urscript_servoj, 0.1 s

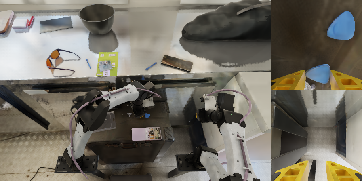R joints -16 49 41 -52 -9 -16, 214 -343 131, 50 2 -86, 4 -100 0, 21. L joints -49 125 98 -63 0 19, 274 -6 32, 0 0 -100, -92 -38 0, 29. Camera -126 15 859, 56 -1 -83, -1 -100 1
servoj([-0.2837, 0.8614, 0.7084, -0.9153, -0.1543, -0.2757]) # right
rq_move(199) # right
servoj([-0.8590, 2.1883, 1.7065, -1.0909, 0.0086, 0.3250]) # left
rq_move(175) # left

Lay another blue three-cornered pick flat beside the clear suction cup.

rq_move(200) # right
servoj([-0.8673, 2.2315, 1.7068, -1.0678, 0.0037, 0.3340]) # left
rq_move(194) # left
